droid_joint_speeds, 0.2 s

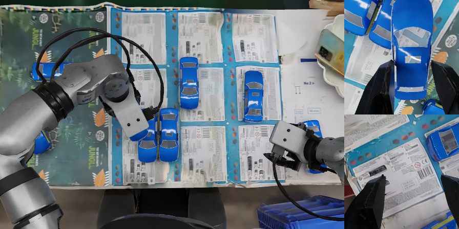R joints -47 -98 87 -3 50 -11 36, 195 -249 76, 19 47 -87, 92 -39 -1, 59. L joints -92 47 -97 14 -11 -19 -71, 262 78 90, -21 -9 -97, -48 88 3, 40. Camera 150 3 865, 13 -3 -99, 1 -100 3

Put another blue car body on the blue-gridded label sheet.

[0.19, -0.09, 0.10, 0.10, 0.38, -0.17, -0.16, 0.25, 0.00, 0.05, -0.01, -0.07, 0.07, -0.21, 0.00, 0.58]
